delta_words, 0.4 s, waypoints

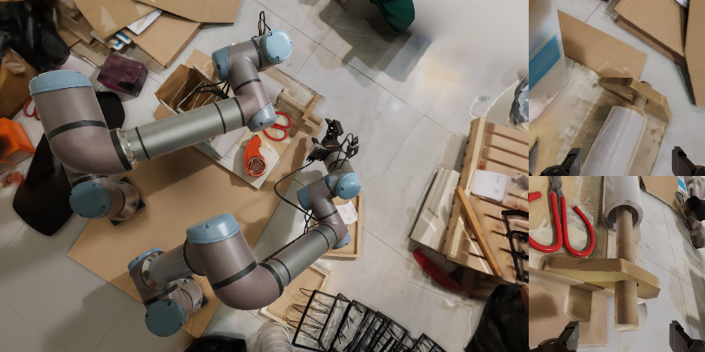R 214 1118 269, -14 64 75, 44 -64 63, 87. L -52 997 458, -28 92 26, 14 -23 96, 88. Camera 1204, 0 100 8, 100 0 0

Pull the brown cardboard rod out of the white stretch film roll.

R right 0 tipaway 0 open 1 L right 92 down 103 near 57 tipaway 7 cw 20 tipleft 16
